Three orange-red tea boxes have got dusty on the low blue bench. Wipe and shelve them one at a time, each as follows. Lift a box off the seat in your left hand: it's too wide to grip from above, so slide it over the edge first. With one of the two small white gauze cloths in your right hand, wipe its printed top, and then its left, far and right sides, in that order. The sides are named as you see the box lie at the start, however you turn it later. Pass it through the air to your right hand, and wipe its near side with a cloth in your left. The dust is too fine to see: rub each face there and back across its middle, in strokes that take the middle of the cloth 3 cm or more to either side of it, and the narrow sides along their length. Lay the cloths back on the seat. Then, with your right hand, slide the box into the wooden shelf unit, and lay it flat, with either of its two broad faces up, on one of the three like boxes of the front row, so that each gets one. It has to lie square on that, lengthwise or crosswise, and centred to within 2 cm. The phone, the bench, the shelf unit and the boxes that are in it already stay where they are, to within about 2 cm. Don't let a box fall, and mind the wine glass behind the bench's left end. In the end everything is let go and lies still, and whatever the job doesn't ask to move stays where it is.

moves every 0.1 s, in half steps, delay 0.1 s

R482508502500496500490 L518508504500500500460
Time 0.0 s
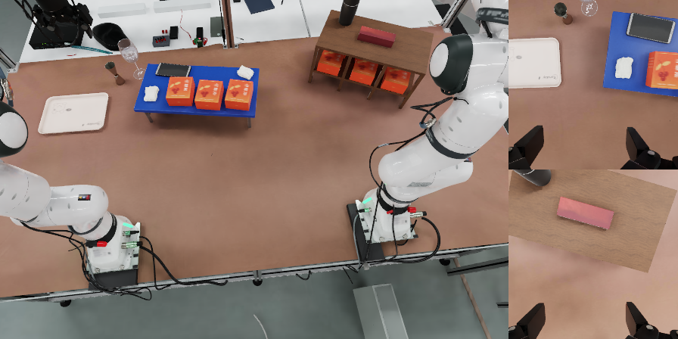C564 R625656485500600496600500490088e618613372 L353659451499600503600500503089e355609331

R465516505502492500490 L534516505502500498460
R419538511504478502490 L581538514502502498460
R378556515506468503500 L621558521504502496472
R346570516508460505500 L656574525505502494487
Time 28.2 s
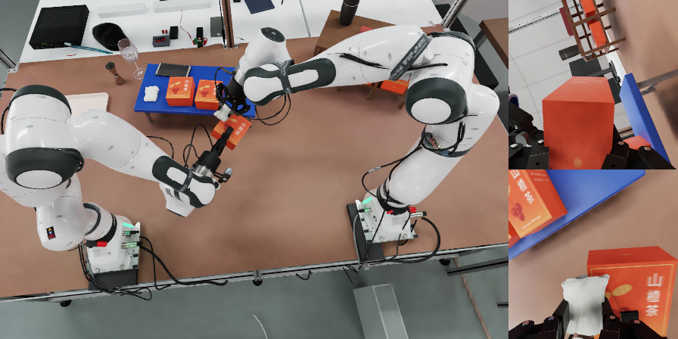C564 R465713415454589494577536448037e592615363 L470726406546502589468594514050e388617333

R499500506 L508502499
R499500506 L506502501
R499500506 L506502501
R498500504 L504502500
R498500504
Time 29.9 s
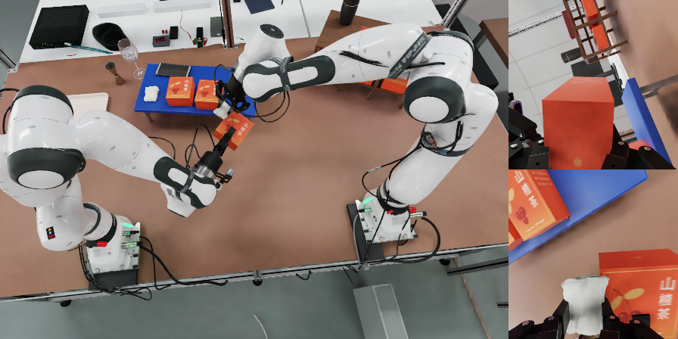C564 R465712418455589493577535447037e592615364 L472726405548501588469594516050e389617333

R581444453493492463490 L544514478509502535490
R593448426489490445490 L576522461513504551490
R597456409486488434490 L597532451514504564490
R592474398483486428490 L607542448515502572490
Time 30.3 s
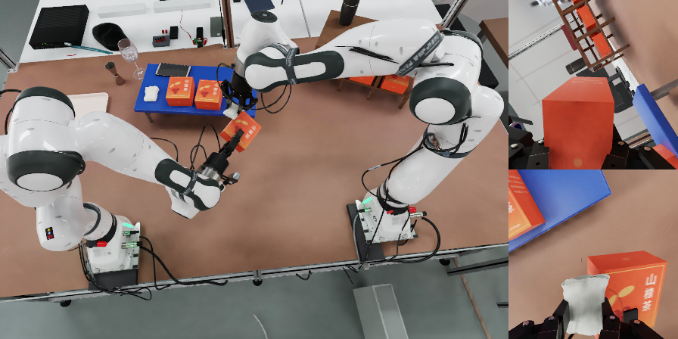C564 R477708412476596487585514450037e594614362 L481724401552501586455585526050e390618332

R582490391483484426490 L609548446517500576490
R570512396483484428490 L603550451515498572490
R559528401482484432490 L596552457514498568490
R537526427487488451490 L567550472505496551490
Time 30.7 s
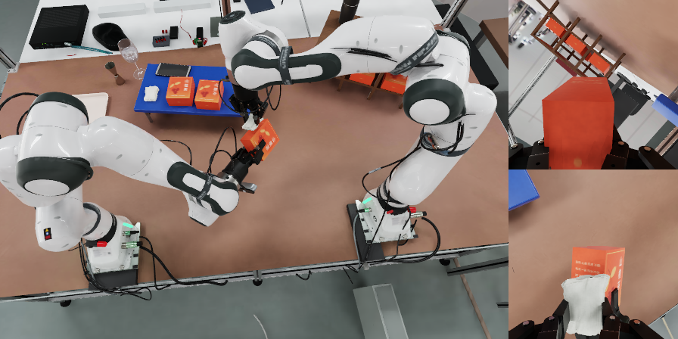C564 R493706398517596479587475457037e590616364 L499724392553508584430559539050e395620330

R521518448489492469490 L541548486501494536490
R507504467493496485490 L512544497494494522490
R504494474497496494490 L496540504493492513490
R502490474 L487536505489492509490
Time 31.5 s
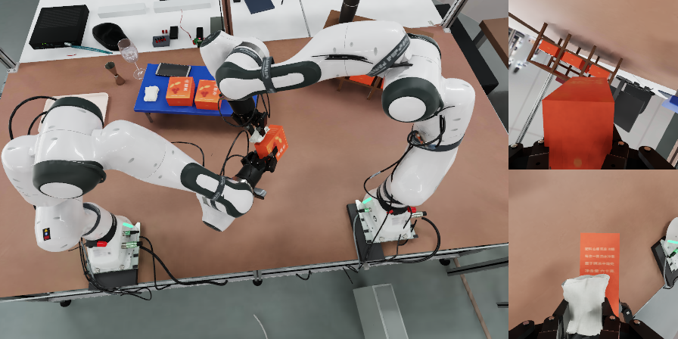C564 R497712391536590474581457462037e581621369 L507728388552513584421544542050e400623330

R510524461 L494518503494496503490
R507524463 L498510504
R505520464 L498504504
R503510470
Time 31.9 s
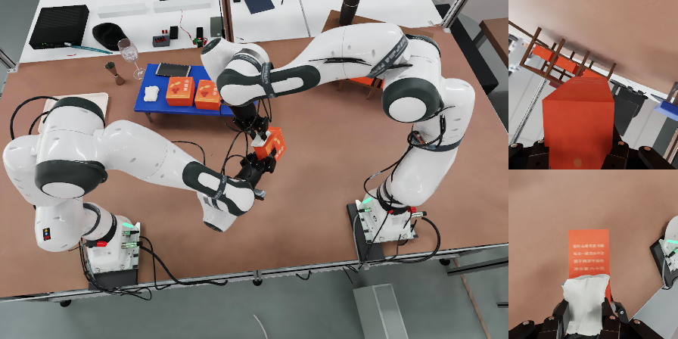C564 R498716389537589474581455462037e581621368 L507730388550516585419544539050e401624331

R503502472
R502498474 L500496502
R502496474 L500496502
R502496474 L500496502
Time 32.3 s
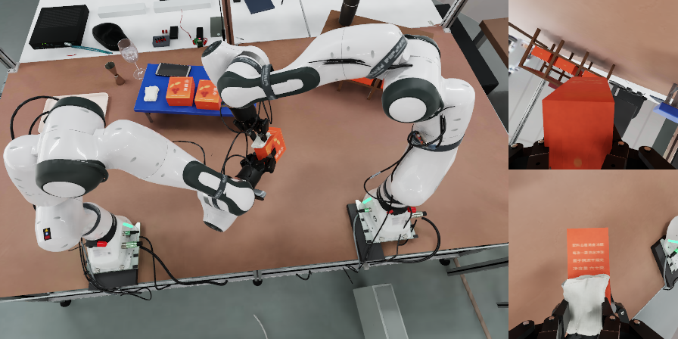C564 R499717388537589474581455462037e581621368 L506731388550517585419544539050e401624331

R502496474 L500496502
R502496474 L500496502
R504496478 L500496502
R506496482 L500496504
R507498489 L498496504
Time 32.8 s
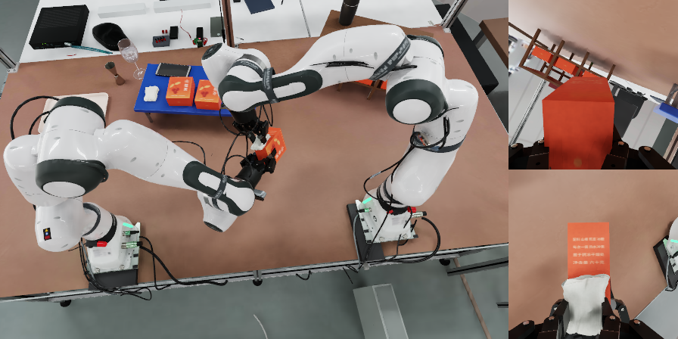C564 R498717386536590476582457463037e582620367 L507731388550517585419544539050e401624331

R505500492 L498496504
R502502496 L496498504
L496498504
L496498504
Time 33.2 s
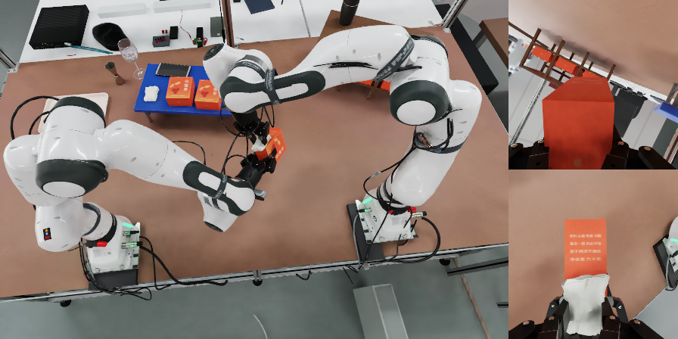C564 R499716385535590476583458463037e584619365 L507731388550517585419544539050e401624331

L496498504
L496498504
L496498504
L498498504
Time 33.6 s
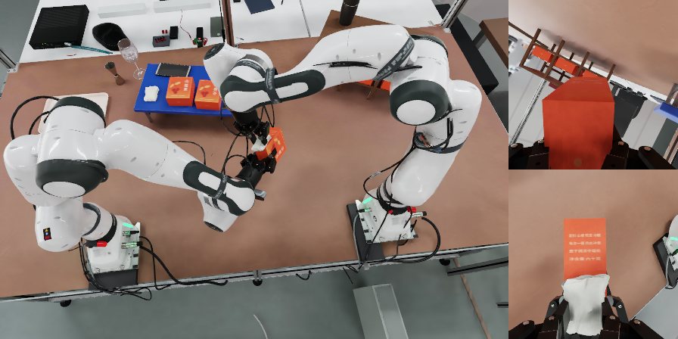C564 R499716385535590475582458462037e584619366 L507731388550517585419544539050e401624331

L498498504
R507506509 L498498504
R512508519 L498498504
R528516545 L498498502
R544522568
R560530592 L500496496
R572536607 L503494492
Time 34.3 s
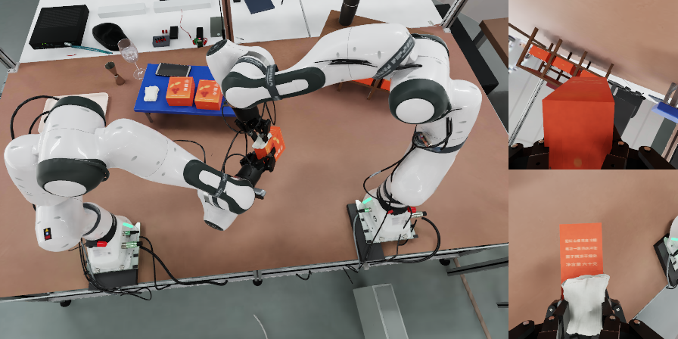C564 R500717389534590474582458461037e584619367 L506732390549517586418544538050e401624331

R572536607 L505490486
R565532598504494496490 L507488487
R549524575506494497490 L507486489
R535518555508492497490 L507486489
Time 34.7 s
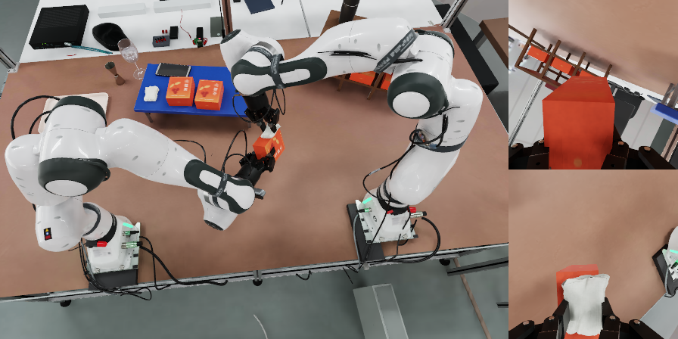C564 R508721401534589470581456461037e586619370 L506732390549518585418543538050e401624332

R522514540510490497490 L505486490
R515510534510490499490 L503488494
R513508531510490499490 L500488496
R511508531510490499490 L500488498
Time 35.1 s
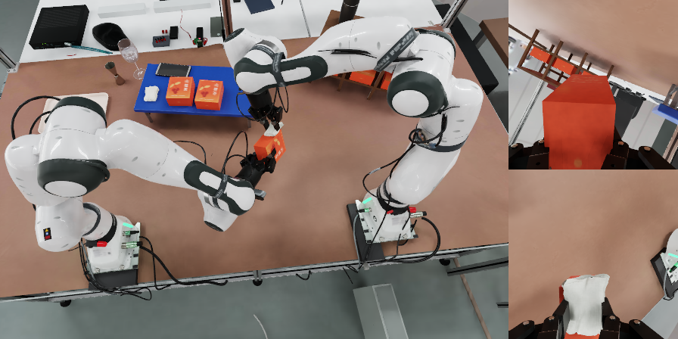C564 R511721403534589470580455461037e586619370 L506732389550517585419544538050e401624331

R511508533510490499490 L500490500
R509510533508490499490 L498492500
R509510531508490499490 L498494500
R509512531508492499490 L498494500
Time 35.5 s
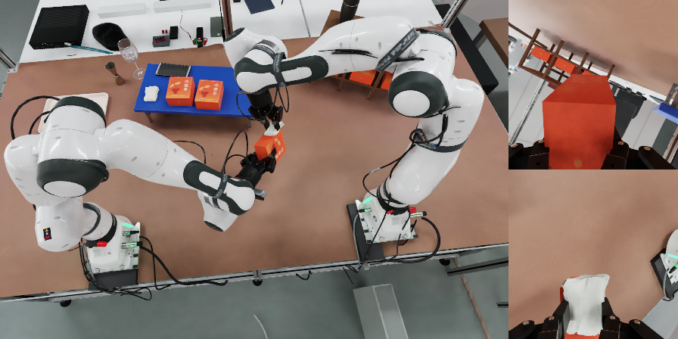C564 R511721403534589470581456461037e587619370 L507731389550517585419544539050e401624331

R509512531508492499490 L498494500
R504510520508492499490 L498494500
R497508512506494501490 L498496500
R481504484506496503490 L498496502
R468500459504496502490
R450494431
R436488410502498502490 L501500508
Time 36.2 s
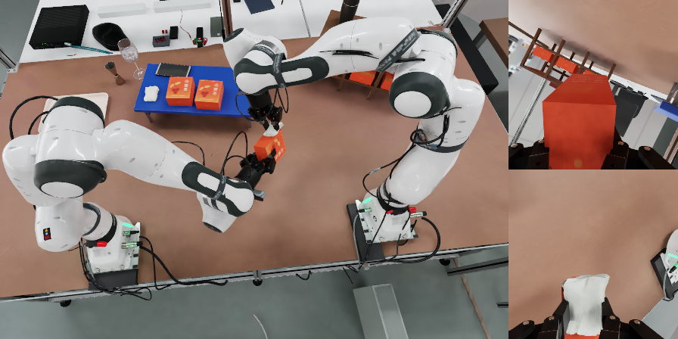C564 R510720401534589471581456461037e587619369 L506730387550516585419544540050e401623330

R429484401 L501502516
R425480399 L498504524
R437484416 L495506530
R452490433 L495508532498494500490
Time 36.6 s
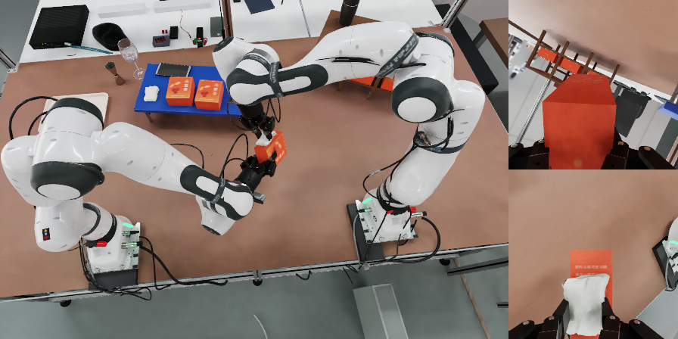C564 R502717390534590473582458461037e586618366 L507729385552516584420544541050e400623330

R468498455 L495510532498494500490
R477502468 L495510530498494502490
R480504474 L495512530498494502490
R482504476 L495514530496494502490
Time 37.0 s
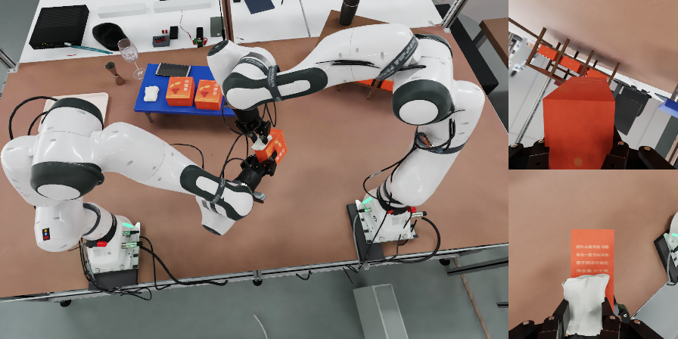C564 R499716385533591473582459460037e585618365 L507729385552515584420544541050e400623329

R482504478 L495516528496494502490
R484504478 L495516528496496502490
R484504478 L495516528496496502490
R484504478 L495516528496496502490
R480504474498498496490 L495516528496496502490
R477504468503496494490 L495518528496496502490
R475504464505496492490 L495518528496496502490
R475504464507494491490 L495518528496496502490
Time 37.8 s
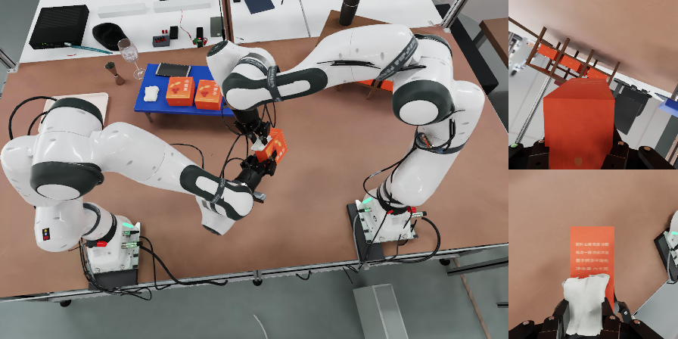C564 R498716384533591473582459460037e585618365 L507728385552515584420544541050e400623329

R478506472505494490490 L495518528496496502490
R484508480503494492490 L495518528496496502490
R487510489501494492490 L495518528496496502490
R489510493501494492490 L493518528496496502490
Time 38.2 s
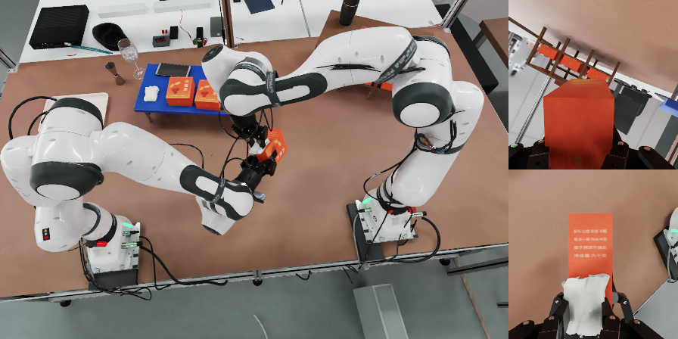C564 R497715381534591475582459459037e584619364 L507728385552514584420544541050e400623329

R489510493501494492490 L493518528496496502490
R489510493501494492490 L493518528496496502490
R489510493503496494490 L493518528496496502490
R489510493503496494490 L493518528496496502490
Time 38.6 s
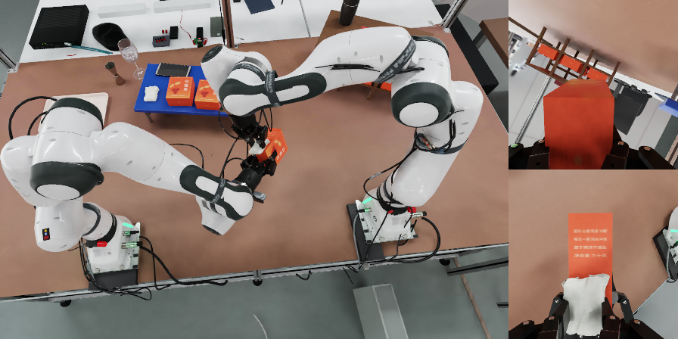C564 R497715381534591475581458459037e584619364 L507728385552514584420544541050e400623329

R489510493503496494490 L493518528496496502490
R486500497503494494490 L493518528496496502490
R482490502503494494490 L493518528496496502490
R479470510501496494490 L496518526496496502490
R474454518499498494490 L496520524496496502490
R487440527486510497490 L499512510492496495490
R498430538474522500490 L505502490493496489490
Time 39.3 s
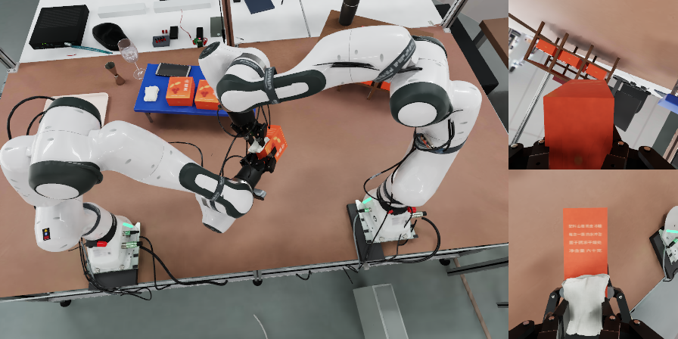C564 R496711381535590474581457460037e583619365 L506726388550513586420544540050e399622330

R521420560456536502490 L513488465492498479490
R541414582445546503490 L519478446490498473490
R559420600439550506490 L520476434489498471490
R570430609437552508490 L519476427487498469490
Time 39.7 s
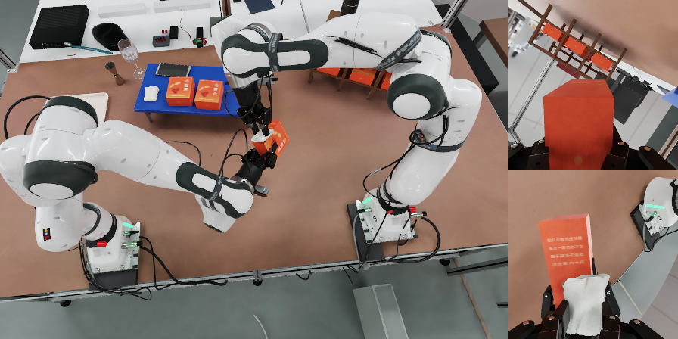C564 R501701386528581448572447455037e586620370 L508718387550507587425553539050e398621329

R584456592439550510490 L519476427487496469490
R592482571439550510490 L518476431487496469490
R598518525439548508490 L520476434487496469490
R602540485437550508490 L522476436487496469490
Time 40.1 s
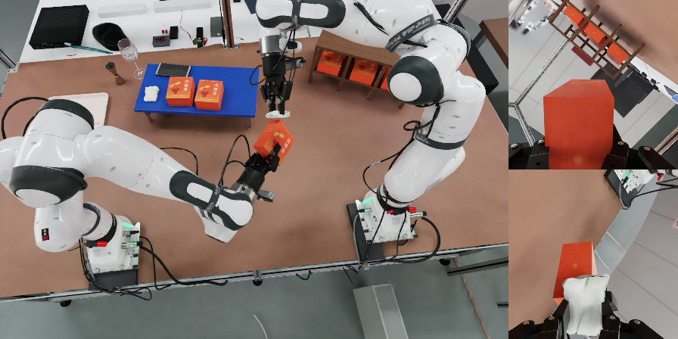C564 R515694399504558419560434455037e593620378 L509708379549499587435566537050e396620326

R596546443439548508490 L522478436487496471490
R590540414441550509490 L524480436487498471490
R570522414455540506490 L521494444486498477490
R553508427467532505490 L520506454488498481490
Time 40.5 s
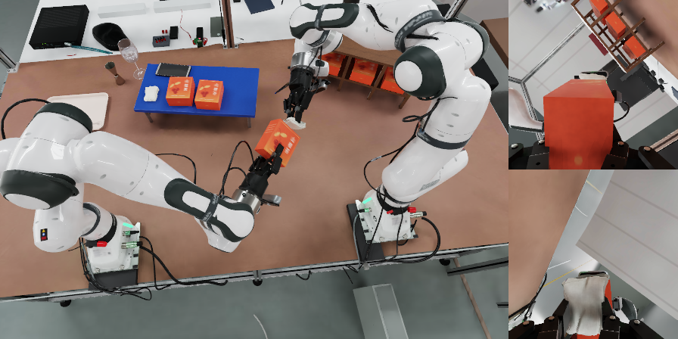C564 R528702393478525406551421467037e600619380 L511698372547492588447577536050e395619323

R528496454486520505490 L515522465489498489490
R512490479500510504490 L514534475488500495490
R504488496508504503490 L512544479488500501490
R499490506510502503490 L512546481488500501490
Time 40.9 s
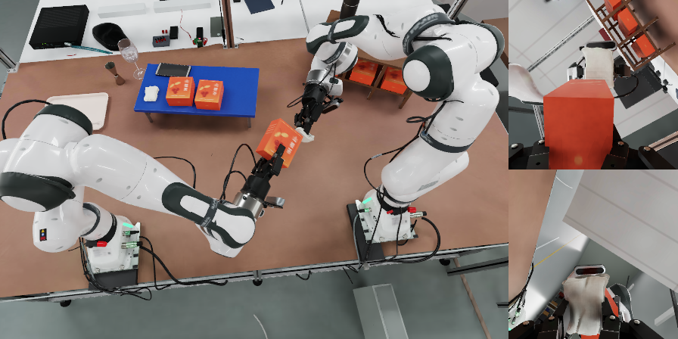C564 R533704384467512406548417473037e603616377 L512694370546489588453581535050e394619322

R498494504510500503490 L512546481490500503490
R496498502508500503490 L512546481490500503490
R495500493508500503490 L514544481490500503490
R493504485506500503490 L515538487492500501490
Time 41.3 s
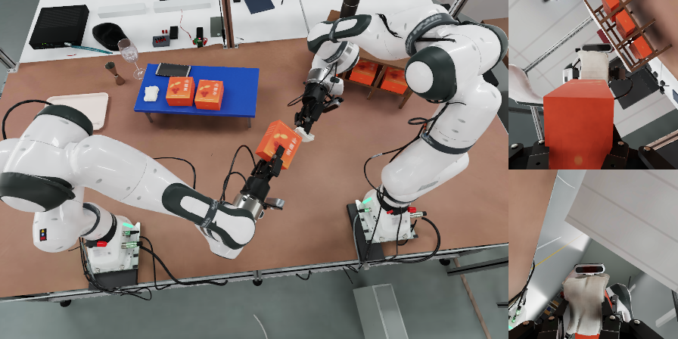C564 R533703384467513407548417471037e604616375 L512695368545491589452581533050e395619322

R490506477506500503490 L515528493
R489506471506498503490 L510516501
R485504468508498501490 L506506503
R483504466508498501490
